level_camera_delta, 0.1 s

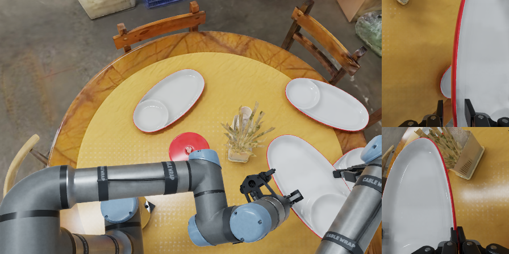R 432 990 231, -66 74 12, 72 57 40, 5. L 273 985 148, 50 82 27, 72 -57 39, 29. Camera 1316, 0 93 36, 100 0 0

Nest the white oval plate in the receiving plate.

R500500500500500500495 L483477493499499501501
